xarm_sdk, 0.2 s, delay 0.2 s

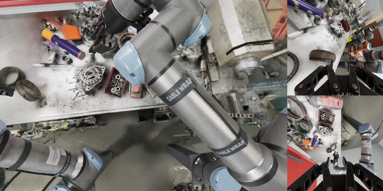R 530 132 483, -8 64 -76, -98 9 18, 48. L 486 619 167, -24 -70 -67, -63 -42 66, 48. Camera 260 20 922, 20 -6 -98, -9 -99 5
right.set_servo_cartesian([529.6, 132.3, 483.0, 166.6, 38.4, -103.6])
right.set_gripper_position(470)
left.set_servo_cartesian([486.4, 619.2, 167.3, 135.8, -19.8, -37.8])
left.set_gripper_position(466)

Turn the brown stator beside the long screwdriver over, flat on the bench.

right.set_servo_cartesian([529.7, 132.3, 482.8, 166.6, 38.4, -103.6])
right.set_gripper_position(464)
left.set_servo_cartesian([520.8, 566.8, 170.6, 141.0, 8.8, -63.3])
left.set_gripper_position(465)
